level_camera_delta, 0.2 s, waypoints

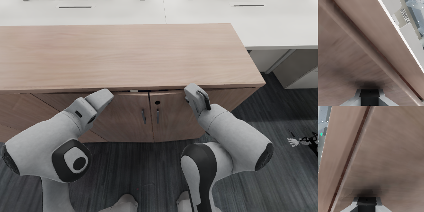R 122 411 254, -41 43 81, 44 87 -24, 0. L -199 413 243, 39 47 79, 64 -76 13, 0. Camera 1248, 1 88 48, 100 -1 0

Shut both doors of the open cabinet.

R497499510501499500500 L501500512500500499500
